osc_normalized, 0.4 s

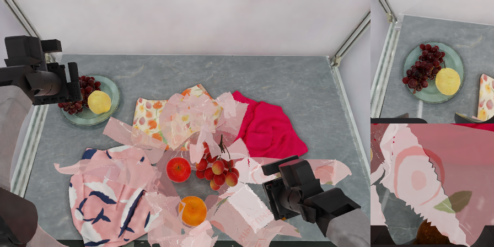R 167 -249 49, 28 7 -96, 32 -95 3, 41. L 444 367 188, 56 8 -83, 14 -99 -1, 73. Camera 74 25 801, 43 0 -90, 1 -100 0

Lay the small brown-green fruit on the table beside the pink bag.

[0.002, -0.001, -0.079, 0.005, -0.004, -0.003, 1.00, -0.001, 0.004, 0.000, 0.000, 0.000, 0.000, -1.00]
